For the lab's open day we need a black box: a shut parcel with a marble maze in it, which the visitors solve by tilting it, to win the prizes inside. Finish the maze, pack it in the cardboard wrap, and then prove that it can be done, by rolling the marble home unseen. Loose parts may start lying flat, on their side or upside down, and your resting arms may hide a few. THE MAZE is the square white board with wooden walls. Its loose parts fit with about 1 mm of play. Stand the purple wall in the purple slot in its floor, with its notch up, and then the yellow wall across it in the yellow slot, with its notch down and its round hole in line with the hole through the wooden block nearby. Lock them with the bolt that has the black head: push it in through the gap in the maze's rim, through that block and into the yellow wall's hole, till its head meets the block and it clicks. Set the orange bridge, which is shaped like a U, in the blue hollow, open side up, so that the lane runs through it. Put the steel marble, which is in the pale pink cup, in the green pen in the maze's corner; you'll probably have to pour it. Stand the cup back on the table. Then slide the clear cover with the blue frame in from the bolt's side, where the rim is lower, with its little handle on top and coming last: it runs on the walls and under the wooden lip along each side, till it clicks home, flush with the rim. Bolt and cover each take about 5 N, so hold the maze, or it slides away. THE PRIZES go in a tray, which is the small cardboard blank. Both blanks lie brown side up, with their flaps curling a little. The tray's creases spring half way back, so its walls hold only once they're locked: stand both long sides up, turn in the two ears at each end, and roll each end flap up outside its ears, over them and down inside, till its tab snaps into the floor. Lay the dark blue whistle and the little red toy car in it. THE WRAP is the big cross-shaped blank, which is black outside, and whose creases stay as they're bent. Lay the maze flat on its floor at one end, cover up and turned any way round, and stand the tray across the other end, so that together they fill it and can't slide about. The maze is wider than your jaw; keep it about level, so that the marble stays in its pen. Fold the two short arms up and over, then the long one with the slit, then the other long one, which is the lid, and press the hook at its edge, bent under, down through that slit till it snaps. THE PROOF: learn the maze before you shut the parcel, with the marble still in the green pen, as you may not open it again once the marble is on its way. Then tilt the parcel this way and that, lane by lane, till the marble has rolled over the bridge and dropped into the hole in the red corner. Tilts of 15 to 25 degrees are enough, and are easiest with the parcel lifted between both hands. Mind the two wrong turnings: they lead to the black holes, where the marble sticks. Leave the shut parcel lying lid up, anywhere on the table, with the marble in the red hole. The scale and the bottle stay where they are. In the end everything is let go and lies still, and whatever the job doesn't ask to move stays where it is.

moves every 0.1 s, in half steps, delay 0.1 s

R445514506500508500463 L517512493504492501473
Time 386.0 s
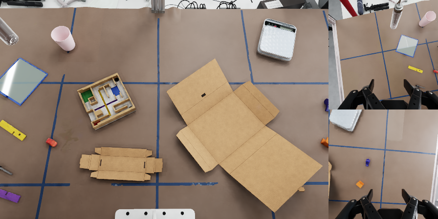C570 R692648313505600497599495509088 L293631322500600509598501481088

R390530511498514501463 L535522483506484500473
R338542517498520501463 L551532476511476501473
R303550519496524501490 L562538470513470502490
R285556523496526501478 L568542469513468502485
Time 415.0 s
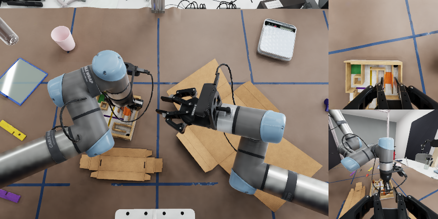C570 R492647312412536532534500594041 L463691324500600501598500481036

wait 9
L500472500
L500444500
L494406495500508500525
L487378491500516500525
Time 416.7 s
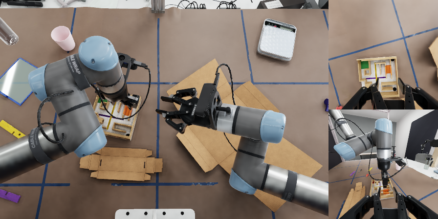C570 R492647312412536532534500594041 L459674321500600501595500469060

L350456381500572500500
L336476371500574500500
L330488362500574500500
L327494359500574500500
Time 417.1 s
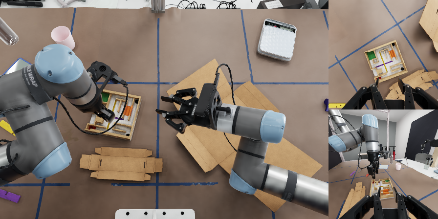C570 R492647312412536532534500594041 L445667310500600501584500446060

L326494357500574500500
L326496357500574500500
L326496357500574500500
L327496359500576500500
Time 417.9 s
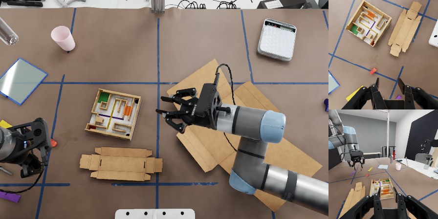C570 R492647312412536532534500594041 L401667274501600500533500406060

L330502362500574500500
L335510365500574500500
L352544380500574500500
L367578395500576500500
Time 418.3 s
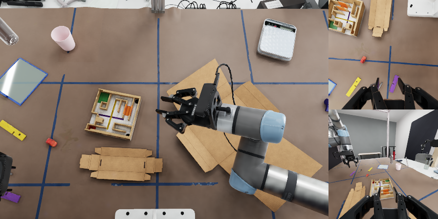C570 R492647312412536532534500594041 L380668257501600500502500400060

L404572425500558500500
L435556451500540500500
L462532472500522500500
L479516486500510500500
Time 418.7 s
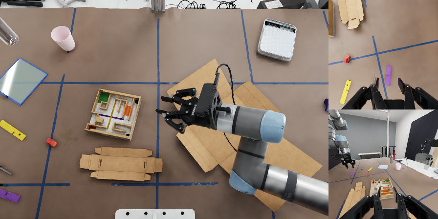C570 R492647312412536532534500594041 L368675247501600500478500402060

L489508493
L495504497
hold
hold
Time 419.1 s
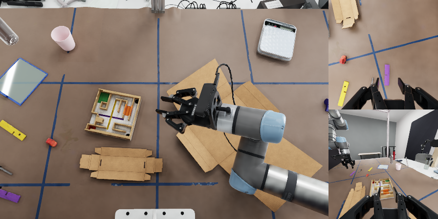C570 R492647312412536532534500594041 L366677245501600500473500404060

hold
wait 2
L454498514500502500486
L408498528500504500486
L404518528500504500486
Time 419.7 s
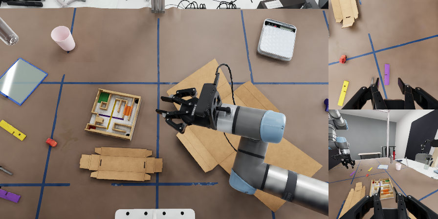C570 R492647312412536532534500594041 L365677246501600500473500404060

L411538523
L440562515
L465580509
L485590505
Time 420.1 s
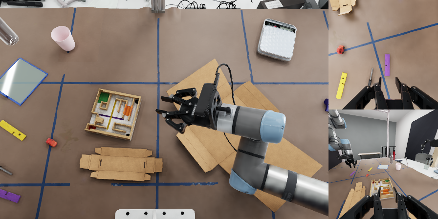C570 R492647312412536532534500594041 L354681249500600500472500404046

L494596502
L500582500
L502564499
L503542501
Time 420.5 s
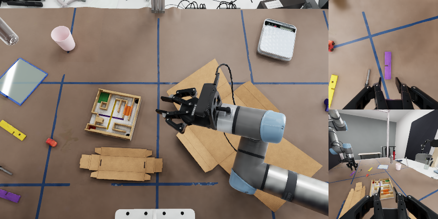C570 R492647312412536532534500594041 L352691249500600500472500404046

L503524501
L503514501
L504506499
L504504499
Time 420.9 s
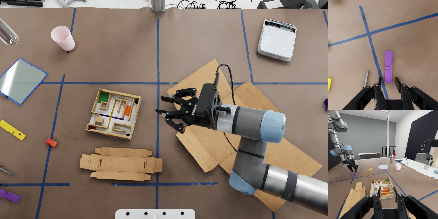C570 R492647312412536532534500594041 L352695249500600500472500404046

hold
hold
hold
hold
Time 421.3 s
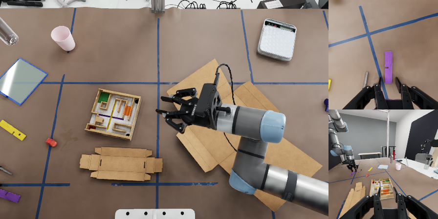C570 R492647312412536532534500594041 L352696249501600500472500404046

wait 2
L500498500500502500494
L500496500500502500494
L500496500500502500460
L498496501500500500460
L496498501501500502460
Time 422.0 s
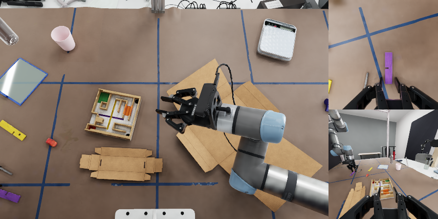C570 R492647312412536532534500594041 L353695249501600500471500404041

L496498501501500502460
L498500501500500500473
L498500501500500500480
L500500500500500500479
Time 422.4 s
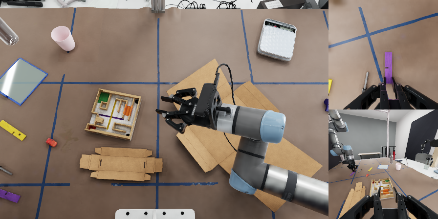C570 R492647312412536532534500594041 L352695249500600500471500404021

L500500500500500500480
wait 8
R468500499474502496500 L503456501
R437500499448504493500 L503410501501502497490
R408498499424506490500 L514362510505512490490
R388498497408506487500 L523330520507520483490
R378496498401510485500 L549336543514532477490
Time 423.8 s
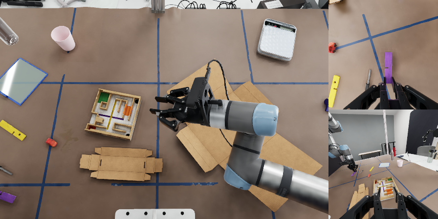C570 R486647312413543526535516592041 L353687250502600501470501405021

R374498497398512481500 L574348563518538471490
R372498498399516477500 L606386591524544470490
R372496498399518473500 L631418612528546470490
R372496498400520468500 L649444630532546469490
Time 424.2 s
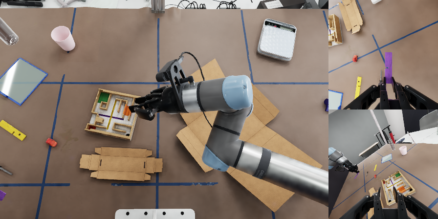C570 R473647312417555510540545580041 L359670255511599505459509409021

R371496496401522464500 L663458640534546468490
R371494496402524461500 L666466645535546470490
R371494496403526459500 L667470647535546470490
R403492497427520468500 L670472648535546470490
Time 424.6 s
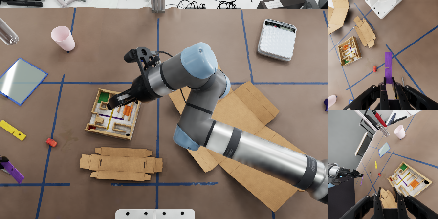C570 R456647312427567489555568548041 L379663272527595515443529423021

R432492498449514478500 L670472648535546470490
R462494499471508488500 L670472648535546470490
R481496500486504494500 L670472648535546470490
R492498500492502496500 L670470648535546470490
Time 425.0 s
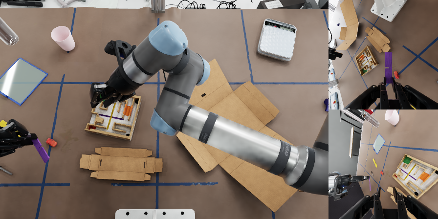C570 R446647311433570476565571526041 L399661290542588522435546440021

R496498501 L670470648537546470490
L670470648537546470490
L670470648537546470490
L629476613526534477490
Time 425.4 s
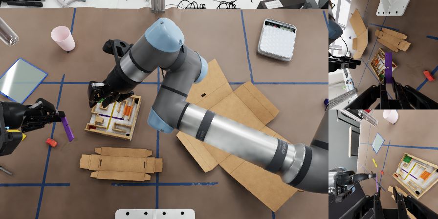C570 R445647311434571475567571524041 L417658305555580524432560458021

L589482577518524484490
L551488543510514491490
L525492521505508494490
L512494511
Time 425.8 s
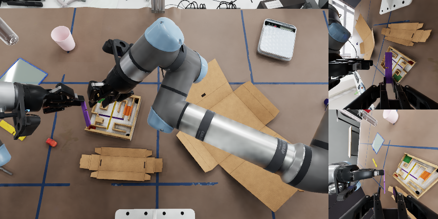C570 R445647311434571475567571524041 L432656318566571524433570475021

L506496506
L501496504
hold
hold
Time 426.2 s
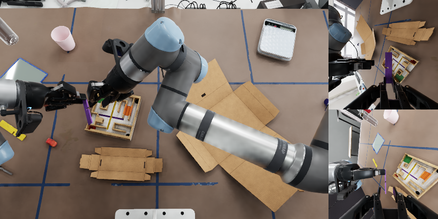C570 R445646312434571475567571524041 L433655319567571523434571476021

hold
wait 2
R486508496500500500484
R472516496500502500484
R462526493500502500484
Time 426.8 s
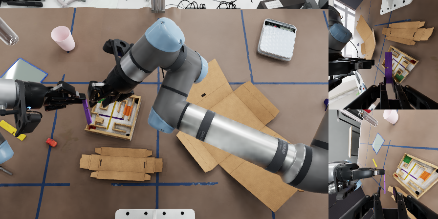C570 R445647312434571475567571524041 L433655319567571523434571476021

R454530487
R454534485
R454538485
R460532487
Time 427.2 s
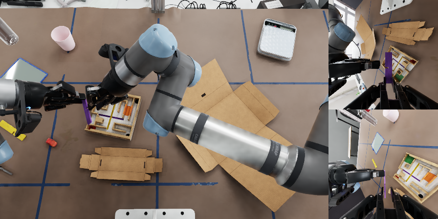C570 R441651311434571476567571523024 L432655319567571524434571476021

R467526489
R476516491
R484508495
R488504495500500500476
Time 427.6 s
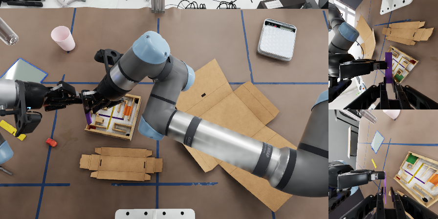C570 R438654309434571476567571523024 L433655319567571523434571476021

R492500496500500500476
R493498498500500500476
R495498497
R497498499500500500491
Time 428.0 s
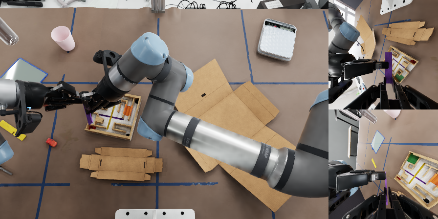C570 R437655309434571476567571523010 L433655319567571523434571476021

hold
hold
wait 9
L500500500500498500519
L500500500500498500519
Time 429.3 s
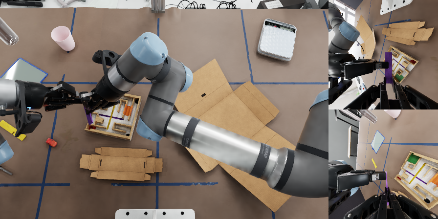C570 R436654309434571476567571523004 L433655319567571523434571476021

L500502500500500500519
L500502500500500500519
L502502499500500500514
hold
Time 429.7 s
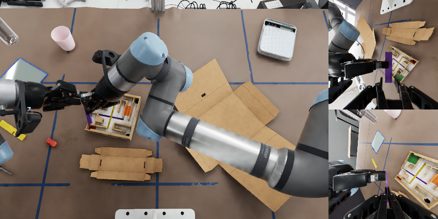C570 R436654309434571476567571524004 L433655319567570524434571476040

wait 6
L469472489
L439444479499498503500
R508514506514480490497 L392454469490488514521
R516528510525460480497 L357476463480476523521
R524540516537442470497 L329508456471466534521
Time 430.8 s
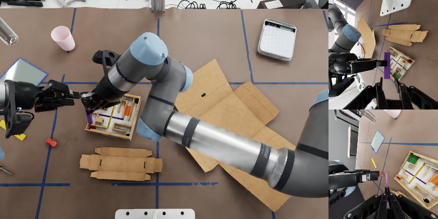C570 R437656309435572475567569526003 L427651317565572524433569474040

R525540520543430464497 L312530455464458540521
R527542521546424461497 L303544452459454544508
R529544520548422458497 L297552452458452547500
R532546522550420457497 L294556451456450547500
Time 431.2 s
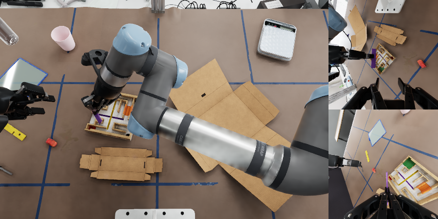C570 R440661311450583474567556550003 L408653313552582523429556458061

R531546518549420456497 L294556451456450547500
R533546517549418456497 L299564451457448549500
R531546520549418456497 L305570452458448548500
R531554518546424459497 L325592456461448550500
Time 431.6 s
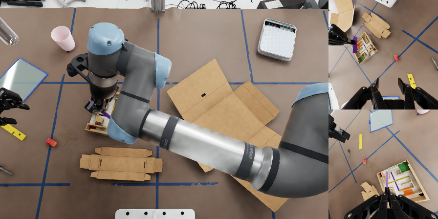C570 R444668314477596482550527582003 L381662307527595514432529432060

R529558518543428462497 L343614459463446551500
R519578513533446471497 L386594470474460539500
R511598509523462480497 L425570479484472528500
R503580503513478488497 L459540488491484518500
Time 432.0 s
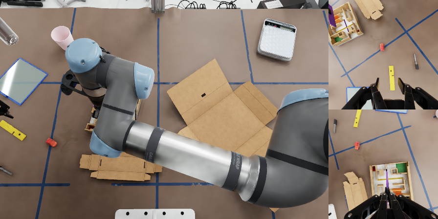C570 R448676317496600495527505596003 L362673302506600503445506417060

R498558501506488494497 L479520494497492509500
R496532499503494497497 L489508497497496505500
R496514499 L496504499
R495504497
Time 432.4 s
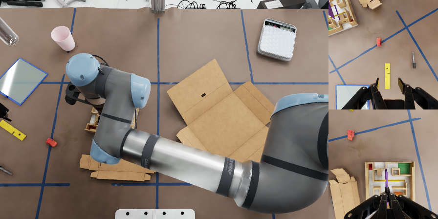C570 R449684317501600499520501598003 L358677301501600500449501414060

R493498498
R493496498
R496496499
R497496499
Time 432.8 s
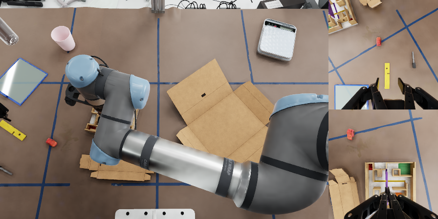C570 R449685317501600500520500598003 L358677301500600500449500414060

hold
hold
hold
hold
hold
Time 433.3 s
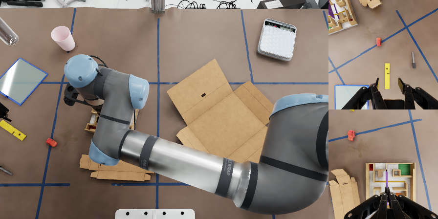C570 R448684317501600500520500598003 L358677301500600500449500414060

hold
R503504501
R503504501
R501504502501502502497
R501504502
R499504503
R497502503501504504497
R496508501
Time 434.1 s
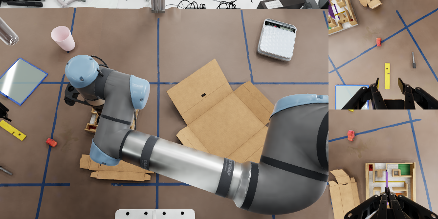C570 R448684317500600500520500598003 L358677301500600500449500414060

R498514501
R498524501
R498532501
R497530499500498500497
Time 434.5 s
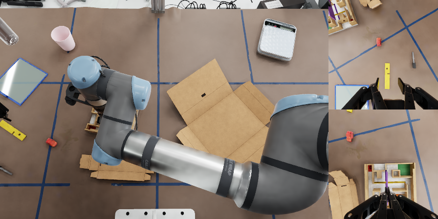C570 R448686317499600500522500598003 L358677301500600500449500414060

R494524500
R492514500
R491510499
R491508499
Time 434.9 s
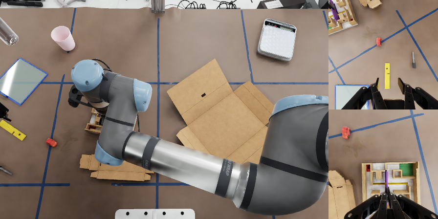C570 R448690317499600500521500598003 L358677301500600500449500414060

R493508498
R493506498
R497506497
R499504498
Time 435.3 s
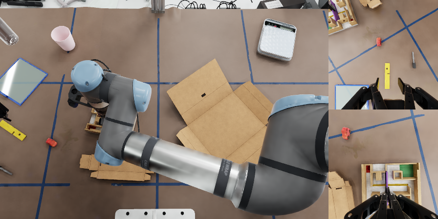C570 R447690318498600500521500598003 L358677301500600500449500414060

hold
hold
hold
R497500499500498500514 L512518490500502500486
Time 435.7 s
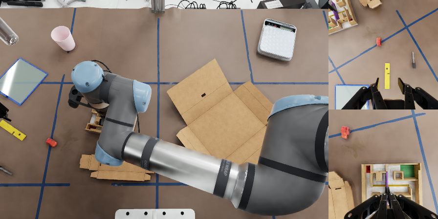C570 R448691317499600500521500598003 L358677301500600500449500414060

R497500499500498500509 L522538483500502500486
R497498499500498500509 L522562483500502500486
R497498499500498500509 L517580486
R497496499 L512590492
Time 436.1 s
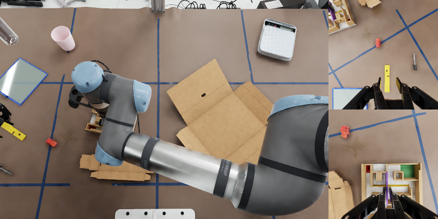C570 R448691317499600500521500598015 L360680300500600500448500414049

R497496499 L507596496
R497472499 L504582499
R497448499 L502564499
R498426501 L500542500
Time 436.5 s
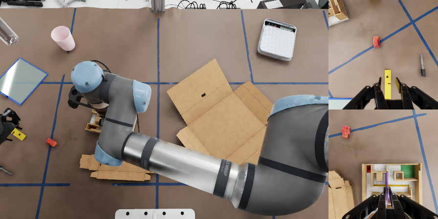C570 R447690317499600500520500598012 L361691299500600500448500414046

R503414503 L500524500
R506430505 L501514502
R506452505 L503506501
R506474505 L503504501
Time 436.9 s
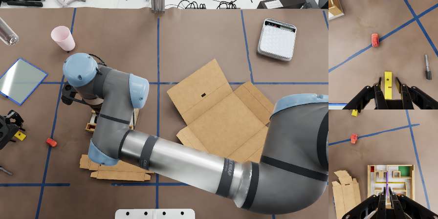C570 R447681317498600500520500598012 L361695299500600500448500414046

R506488505
R506496505
R506500505
R506500505
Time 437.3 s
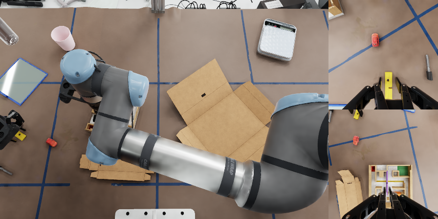C570 R447679317498600500520500598012 L361695299500600500448500415046

R503502503
hold
hold
hold
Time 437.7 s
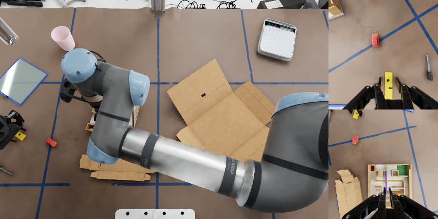C570 R447679317499600500520500598012 L361696299500600500448500415046

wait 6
L500500500500500500494
L500500500500500500494
L500500500500500500460
L500500500500500500460
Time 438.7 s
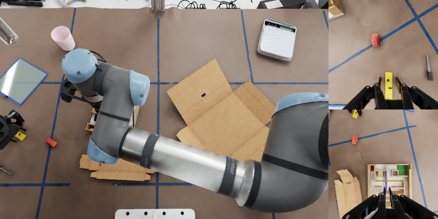C570 R447679317499600500520500598012 L361696299500600500448500415044

L500500500500500500460
L500500500500500500460
L500500500500500500473
L500500500500500500479
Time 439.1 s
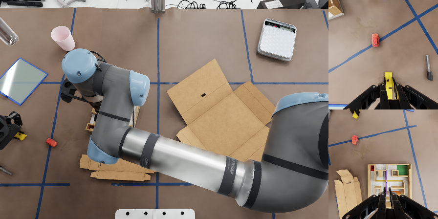C570 R447679317499600500520500598012 L361696299500600500448500415022

L498500501500500500479
L498500501500500500479
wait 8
R498474494488522508528 L504454499501502497490
R496448489478546517528 L504410499
R495422485467566527528 L518362498508512485490
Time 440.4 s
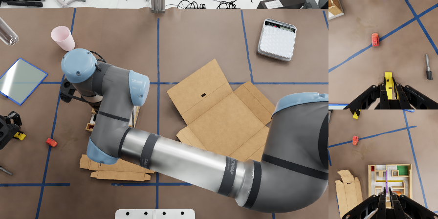C570 R447678317498600499522502598012 L361694299500600500448500415022

R498408486459580531528 L531330499511520476490
R497400482454588535512 L565334499520528462490
R497394482453590538500 L596346500526536454490
R496392480453592538500 L640380499535540449490
